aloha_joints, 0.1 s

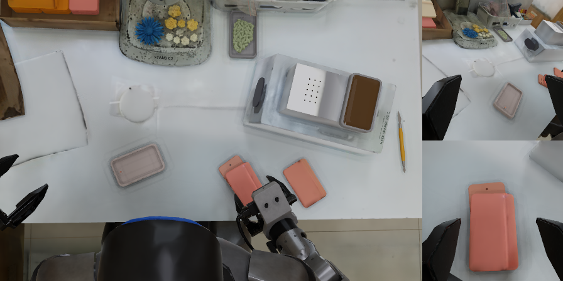R joints 49 -62 14 -47 29 7 -10, 105 -153 60, 62 34 -71, 49 -87 1, 68. L joints 34 35 65 -31 -54 47 -72, 138 228 187, 68 -69 -25, -58 -71 40, 75. Camera 150 -4 888, 6 -8 -99, 0 -100 8
[0.602, 0.607, 1.130, -0.537, -0.937, 0.820, -1.257, 0.92, 0.850, -1.078, 0.252, -0.826, 0.509, 0.123, -0.171, 0.83]

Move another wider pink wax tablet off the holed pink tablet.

[0.602, 0.607, 1.130, -0.537, -0.937, 0.820, -1.257, 0.93, 0.851, -1.075, 0.266, -0.839, 0.501, 0.129, -0.174, 0.84]
